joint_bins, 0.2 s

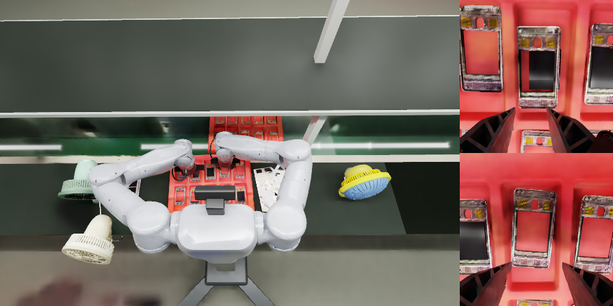R joints -13 -69 -14 -88 160 20 -70, 381 -9 71, 1 0 -100, 4 -100 0, 45. L joints 24 -39 3 -106 -150 28 71, 341 160 63, 0 0 -100, 6 -100 0, 29. Camera -165 -48 1275, 47 1 -88, 0 -100 -1

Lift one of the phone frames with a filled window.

129 133 127 125 127 130 129 138 134 124 131 134 137 126 121 86
